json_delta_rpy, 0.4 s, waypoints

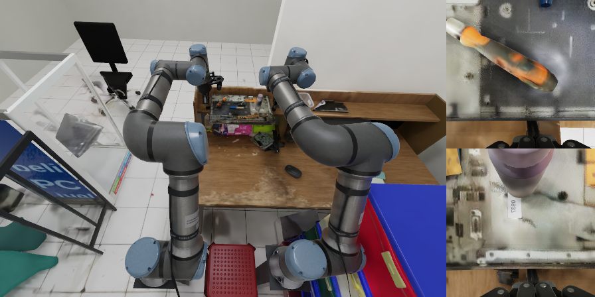R 726 -269 248, -1 10 -100, 100 1 -1, 0. L 725 100 248, 0 -10 -99, -100 -2 0, 0. Camera -102 27 920, 62 -2 -78, 1 -100 3

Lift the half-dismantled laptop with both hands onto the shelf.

{"right": {"position": {"x": 6.5, "y": 4.5, "z": -1.2}, "rotation": {"roll": 0.4, "pitch": -0.1, "yaw": 0.3}}, "left": {"position": {"x": 5.7, "y": -4.4, "z": -0.8}, "rotation": {"roll": -0.5, "pitch": -0.1, "yaw": -0.2}}}
